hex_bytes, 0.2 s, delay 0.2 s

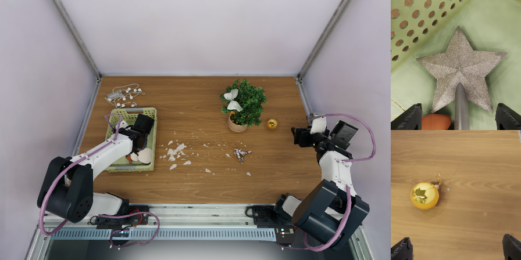R 435 713 421, -8 59 81, 100 1 9, 64. L -289 779 399, -48 77 42, 68 2 73, 53. Camera 849, 0 86 51, 100 0 0

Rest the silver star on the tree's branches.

80080080080080080046F7C07FF8B781F7F17F0328
